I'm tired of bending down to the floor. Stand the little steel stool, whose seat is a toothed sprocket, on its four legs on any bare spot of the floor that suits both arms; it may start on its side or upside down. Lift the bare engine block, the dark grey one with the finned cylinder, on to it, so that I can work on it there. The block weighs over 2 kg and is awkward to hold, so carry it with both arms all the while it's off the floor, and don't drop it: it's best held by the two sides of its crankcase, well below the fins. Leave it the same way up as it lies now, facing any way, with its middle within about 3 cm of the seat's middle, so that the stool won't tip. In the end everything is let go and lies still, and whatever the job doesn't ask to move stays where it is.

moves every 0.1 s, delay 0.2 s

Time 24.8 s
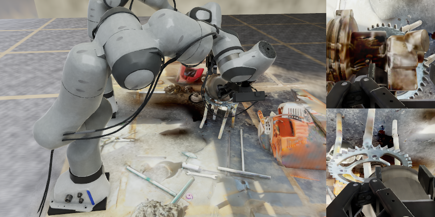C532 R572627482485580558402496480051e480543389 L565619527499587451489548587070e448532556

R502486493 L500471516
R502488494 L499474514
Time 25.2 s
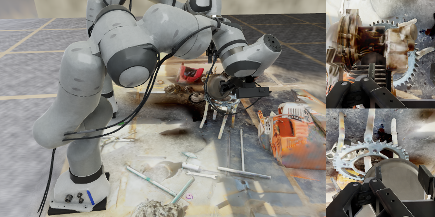C532 R573621478485580558402496480051e478541388 L565606534499587451489548587070e446531558

L500503499
hold
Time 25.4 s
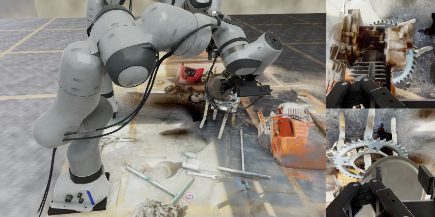C532 R573620478485580558402496480051e477541388 L564604536499587451489548587070e446531558

hold
hold
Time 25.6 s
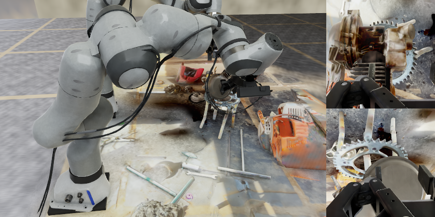C532 R573620478485580558402496480051e478542387 L564604536498587451489548587070e446531558

hold
hold
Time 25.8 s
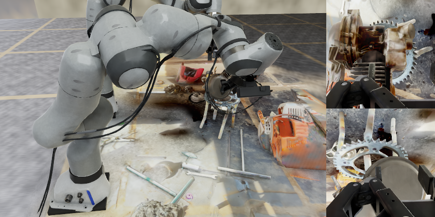C532 R573620478485580558402496480051e478542387 L565604536499587451489548587070e446531558

hold
hold
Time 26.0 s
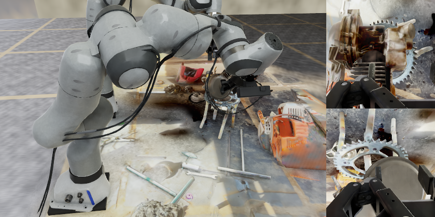C532 R573620478485580558402496480051e478542387 L565604535499587451489548587070e446531558

hold
hold
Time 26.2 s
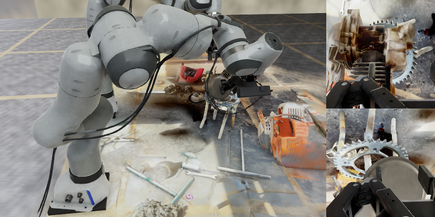C532 R573620478485580558402496480051e478542387 L565605535499587451489548587070e446531558

hold
hold
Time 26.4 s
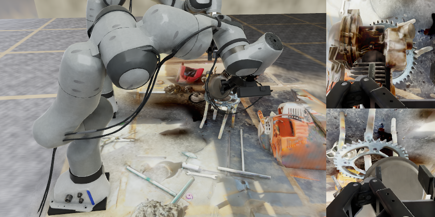C532 R573620478485580558402496480051e478542387 L565604535499587451489548587070e446531558

hold
hold
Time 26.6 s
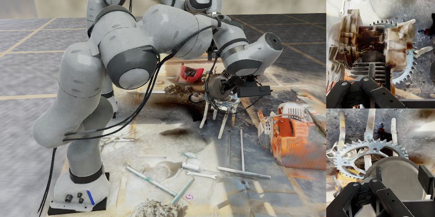C532 R573620478485580558402496480051e478542387 L565604535499587451489548587070e446531558

hold
hold
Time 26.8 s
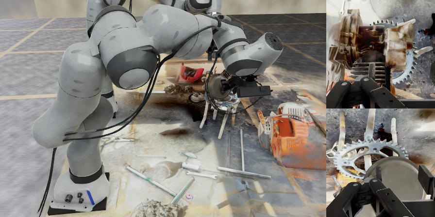C532 R573620478485580558402496480051e478542387 L565604535499587451489548587070e446531558

done
